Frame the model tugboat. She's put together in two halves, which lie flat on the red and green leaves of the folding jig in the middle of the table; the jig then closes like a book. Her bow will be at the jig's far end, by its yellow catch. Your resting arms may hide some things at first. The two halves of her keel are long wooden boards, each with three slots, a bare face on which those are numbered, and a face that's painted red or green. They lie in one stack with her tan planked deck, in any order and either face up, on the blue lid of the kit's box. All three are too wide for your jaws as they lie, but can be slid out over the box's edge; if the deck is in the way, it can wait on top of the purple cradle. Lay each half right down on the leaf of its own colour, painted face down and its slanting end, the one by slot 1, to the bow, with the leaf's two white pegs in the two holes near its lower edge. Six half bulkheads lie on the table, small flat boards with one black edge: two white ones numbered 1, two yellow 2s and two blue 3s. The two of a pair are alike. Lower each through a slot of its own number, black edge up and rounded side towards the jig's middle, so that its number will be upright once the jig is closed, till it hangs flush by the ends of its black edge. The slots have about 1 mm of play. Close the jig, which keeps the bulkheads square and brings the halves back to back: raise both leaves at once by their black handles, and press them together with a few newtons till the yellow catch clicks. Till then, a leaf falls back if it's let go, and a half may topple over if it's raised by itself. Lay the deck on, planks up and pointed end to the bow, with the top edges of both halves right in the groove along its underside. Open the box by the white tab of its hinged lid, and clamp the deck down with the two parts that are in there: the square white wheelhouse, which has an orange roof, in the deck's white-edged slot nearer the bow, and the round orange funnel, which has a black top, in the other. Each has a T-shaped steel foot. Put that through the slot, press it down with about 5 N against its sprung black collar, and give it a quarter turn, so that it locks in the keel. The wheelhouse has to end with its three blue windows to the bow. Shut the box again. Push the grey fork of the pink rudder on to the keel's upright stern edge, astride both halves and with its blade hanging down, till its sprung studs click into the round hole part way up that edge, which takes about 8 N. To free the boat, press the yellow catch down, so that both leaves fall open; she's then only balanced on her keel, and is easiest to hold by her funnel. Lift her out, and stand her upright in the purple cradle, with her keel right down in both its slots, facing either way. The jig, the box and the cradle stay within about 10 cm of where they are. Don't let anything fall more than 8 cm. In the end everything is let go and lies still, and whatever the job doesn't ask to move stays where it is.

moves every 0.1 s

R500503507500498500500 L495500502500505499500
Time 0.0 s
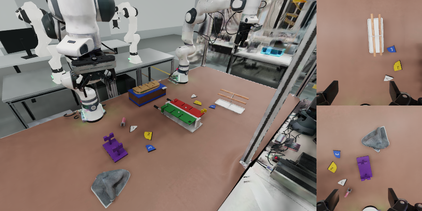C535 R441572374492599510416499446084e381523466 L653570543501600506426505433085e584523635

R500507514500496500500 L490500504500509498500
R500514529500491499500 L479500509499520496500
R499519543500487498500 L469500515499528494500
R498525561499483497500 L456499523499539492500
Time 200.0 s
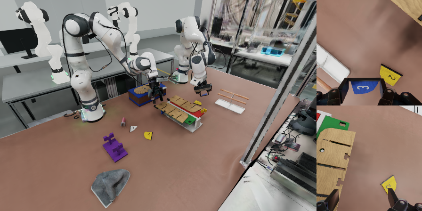C535 R500646465519586453443470423085e390523484 L596655516538591518408536514055e562534607

R493501469510494528500 L474453501477492488490
R489512465514492533500 L471457497473490488490
R487521459518490539500 L462454493466487487490
R490536453522489540500 L448459492461485489490
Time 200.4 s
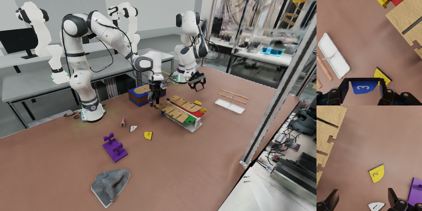C535 R492647455494594467461467414085e393524482 L584643516547588500412547490055e564527620

R493550451524489540500 L441465493458485491490
R496563453526490538500 L440479492457486494490
R498570457527490537500 L440491491456487496490
R500569464527491533500 L441501489456488498490
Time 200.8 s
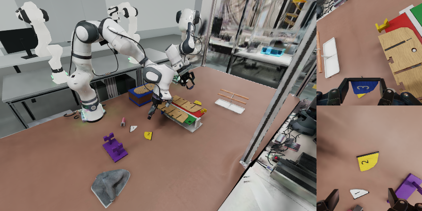C535 R485659440461591488481479404085e412533477 L565638516555579473420540456055e565524629

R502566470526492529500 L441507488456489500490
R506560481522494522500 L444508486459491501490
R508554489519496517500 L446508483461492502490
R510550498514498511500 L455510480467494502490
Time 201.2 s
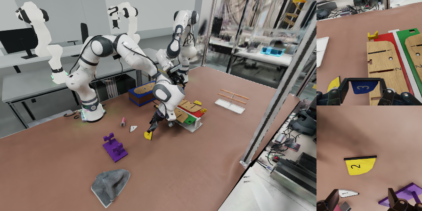C535 R482675430442582500490493401085e430549470 L548643517556567451426515435055e560524629

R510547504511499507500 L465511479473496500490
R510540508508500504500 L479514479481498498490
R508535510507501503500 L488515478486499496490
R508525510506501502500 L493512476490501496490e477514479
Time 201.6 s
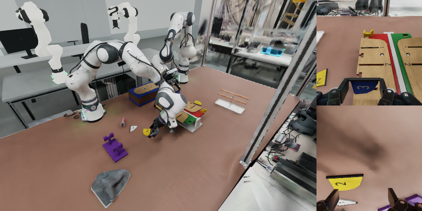C535 R483683430439579502492496400085e435557467 L541650518557560444429503430055e552527625

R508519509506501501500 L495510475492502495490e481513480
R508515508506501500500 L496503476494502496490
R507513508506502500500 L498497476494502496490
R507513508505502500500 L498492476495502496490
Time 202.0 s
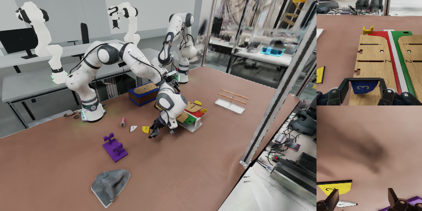C535 R483684430439579502492496400085e436558467 L541654517558559444429502429055e550529622

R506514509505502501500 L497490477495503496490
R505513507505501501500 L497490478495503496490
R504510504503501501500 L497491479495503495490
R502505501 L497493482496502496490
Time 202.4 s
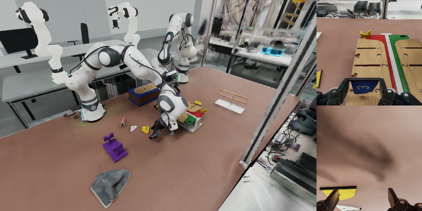C535 R485688432439579506490500400085e437560466 L541652514558557441428501430055e549529622

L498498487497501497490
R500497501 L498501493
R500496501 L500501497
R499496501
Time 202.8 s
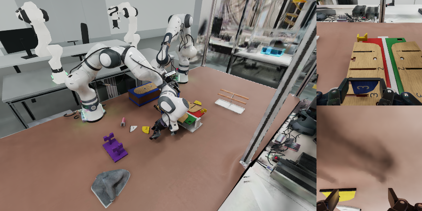C535 R485688431439579507490501400085e438562465 L540652511559554440428502431055e547531620

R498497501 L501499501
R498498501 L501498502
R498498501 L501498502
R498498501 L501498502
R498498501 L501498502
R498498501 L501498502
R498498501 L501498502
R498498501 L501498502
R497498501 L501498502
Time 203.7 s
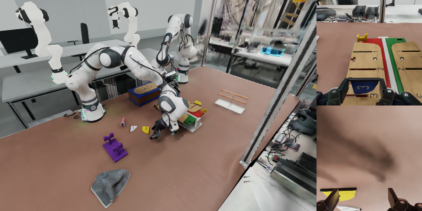C535 R486688431439579507490501400085e438562465 L540652511559554440428502431055e547531620

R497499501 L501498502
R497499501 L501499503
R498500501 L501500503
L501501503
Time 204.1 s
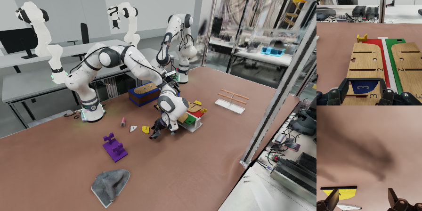C535 R485687432439579507490501400085e438561465 L540652511559554440428501431055e548530620

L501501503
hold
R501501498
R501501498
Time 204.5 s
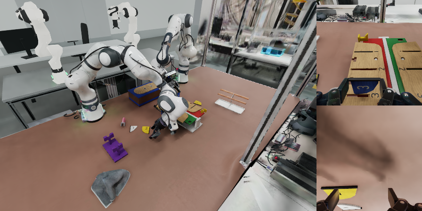C535 R485687432439579507490501400085e438561465 L540652512559554440428501431055e548530621

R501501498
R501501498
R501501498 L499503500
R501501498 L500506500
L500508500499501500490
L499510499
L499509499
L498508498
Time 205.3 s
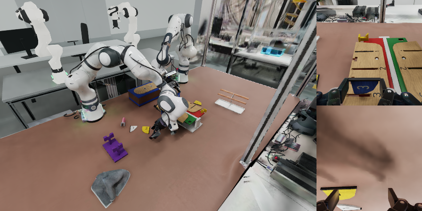C535 R485687432439579506490500401084e438561465 L541653512559554439427502431055e548530621

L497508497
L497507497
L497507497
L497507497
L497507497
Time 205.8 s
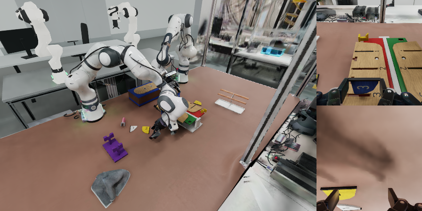C535 R485687432439579506490500401084e438561465 L541653512559554439427501431055e548530620

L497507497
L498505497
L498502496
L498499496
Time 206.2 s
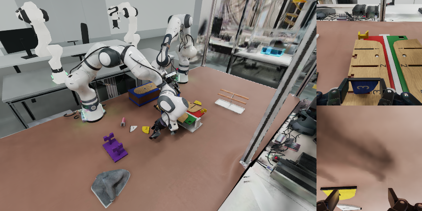C535 R485688432439579506490500401084e438561465 L541655512558554439427501431055e547531620

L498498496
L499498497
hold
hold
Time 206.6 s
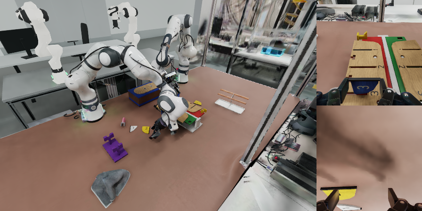C535 R485688432439579506490500401084e438561465 L540655512558554439427500431055e546531619

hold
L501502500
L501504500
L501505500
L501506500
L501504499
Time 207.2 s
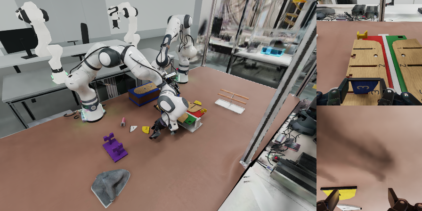C535 R485688432439579506490500401084e438561465 L540656512558554439427501431055e546532619

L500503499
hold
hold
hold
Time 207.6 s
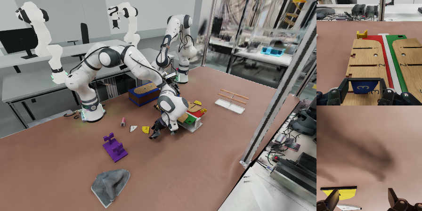C535 R485688432439579506490500401084e438561465 L540656512558554439427501431055e545532619

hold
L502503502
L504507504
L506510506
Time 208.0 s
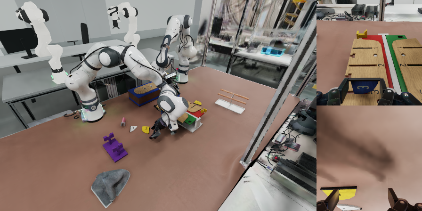C535 R485688432439579506490500401084e438561465 L540657511558553439427500431055e545532618

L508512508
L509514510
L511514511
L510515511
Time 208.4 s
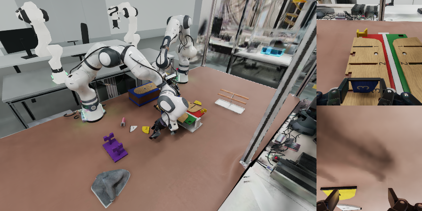C535 R485688432439579506490500401084e438561465 L541659512558553438427500432055e545533618

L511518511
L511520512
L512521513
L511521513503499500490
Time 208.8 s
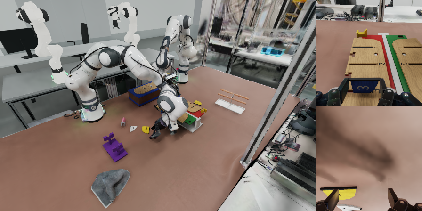C535 R485688432439579506490500401084e438561465 L541659512558552437427499432055e544533618

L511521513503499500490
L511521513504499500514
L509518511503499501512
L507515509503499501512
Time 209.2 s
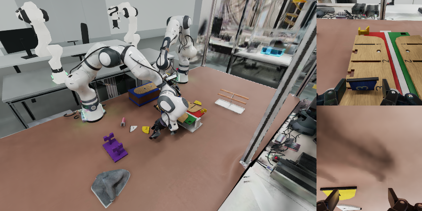C535 R485688432439579506490500401084e438561465 L542662513558553438427500432065e544533617

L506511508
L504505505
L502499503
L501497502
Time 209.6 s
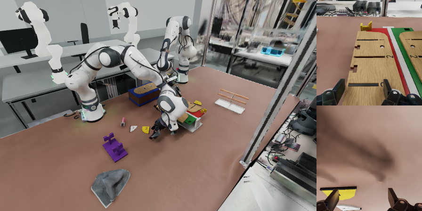C535 R485688432439579506490500400084e438561465 L544665514558554439427501431067e543534616

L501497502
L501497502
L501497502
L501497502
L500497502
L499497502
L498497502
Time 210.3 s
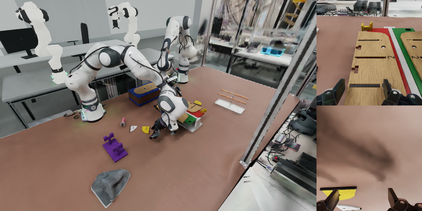C535 R485688432439579506490500400084e438561465 L544665515558554439428500431067e543534616

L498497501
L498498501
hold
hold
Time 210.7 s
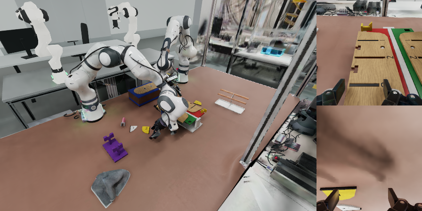C535 R485688432439579506490500400084e438561465 L544664515558554439427500431067e544533617

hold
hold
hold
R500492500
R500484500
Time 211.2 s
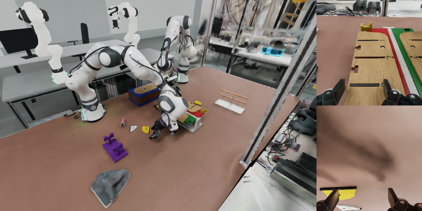C535 R485688432439579506490500400084e437560466 L544664515558554439427500431067e544533617

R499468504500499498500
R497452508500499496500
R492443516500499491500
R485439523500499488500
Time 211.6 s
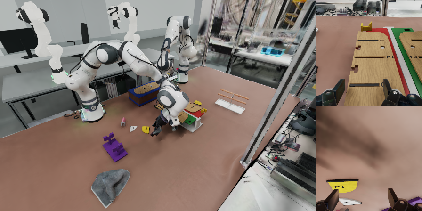C535 R487679432443582505491499400084e433555467 L544664515558554439427500431067e544533617

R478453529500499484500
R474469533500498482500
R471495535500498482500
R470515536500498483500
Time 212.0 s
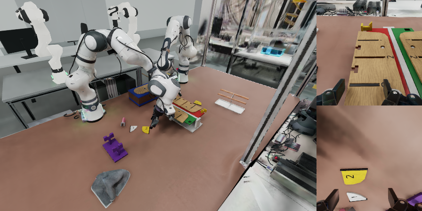C535 R485671439458591502494499400084e421540471 L544664515558555439427500431067e544533617

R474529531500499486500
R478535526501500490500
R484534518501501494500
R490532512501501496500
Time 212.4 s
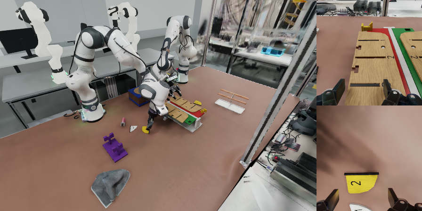C535 R480682444467595500496499400084e418537473 L544664515558554439428500431067e544533617

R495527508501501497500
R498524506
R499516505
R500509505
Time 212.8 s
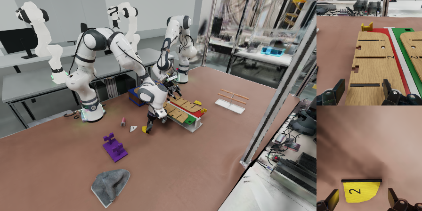C535 R479689445469595500496499400084e420539472 L544664515558554439428501431067e544533617

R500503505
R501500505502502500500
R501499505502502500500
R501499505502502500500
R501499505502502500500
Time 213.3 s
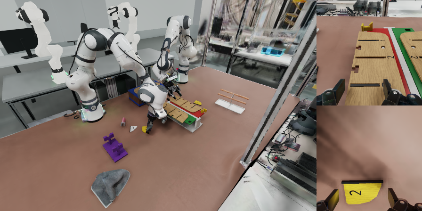C535 R479689445469595500496499400084e421539472 L544664515558554439428501431067e544533617

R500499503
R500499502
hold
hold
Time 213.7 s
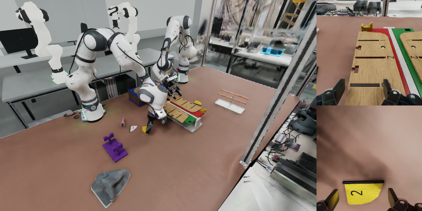C535 R479689446469595502494500400084e421539472 L544664515558554439428500431067e544533617

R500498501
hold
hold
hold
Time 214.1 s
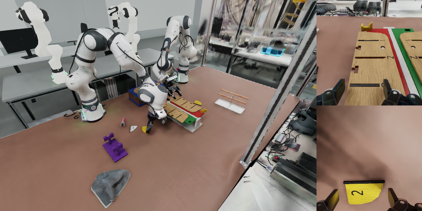C535 R479689446469595502494500400084e421539472 L544664515558554439428500431067e544533617

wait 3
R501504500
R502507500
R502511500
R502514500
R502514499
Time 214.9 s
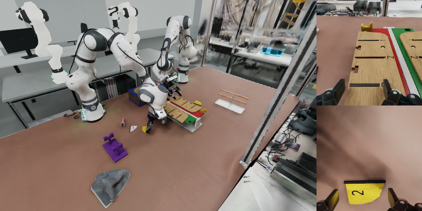C535 R479690446468595502494500400084e421540472 L544664515558554439428501431067e544534616

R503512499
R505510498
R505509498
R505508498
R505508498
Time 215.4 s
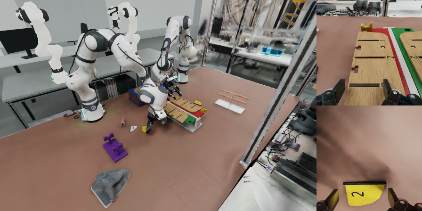C535 R479691446468595502494500400084e422540471 L544664515558554439428501431067e544534616

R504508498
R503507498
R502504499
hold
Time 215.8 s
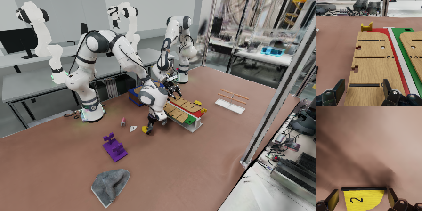C535 R480693446469595502495500400084e423542471 L544664515558554439428501431067e544534616

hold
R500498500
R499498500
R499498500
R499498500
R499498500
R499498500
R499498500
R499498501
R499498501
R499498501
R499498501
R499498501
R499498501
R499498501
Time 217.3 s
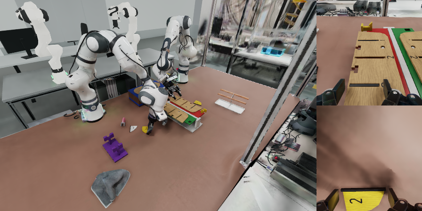C535 R480693446469595502495500400084e423542471 L544664515558554439428501431067e544534616

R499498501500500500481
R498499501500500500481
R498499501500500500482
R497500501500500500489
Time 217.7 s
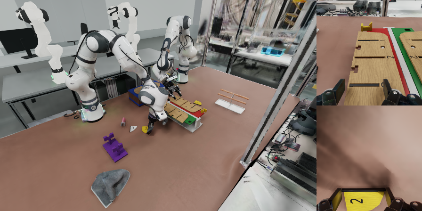C535 R480693446469595502495500400076e423542471 L544664515558554439428501431067e544534616

R497500500500500500489
R497500500500500500489
R498500500
R498500500
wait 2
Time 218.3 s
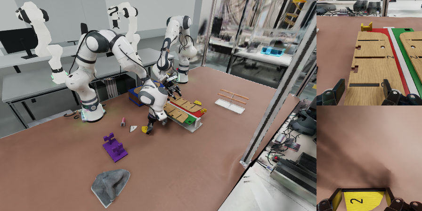C535 R480693446469595502495500400076e423541471 L544664515558554439428501431067e544534617

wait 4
R501493500 L501491500
R501485500 L501483500
R503473501499501499490 L504464503
R504463503498501498490 L508446507
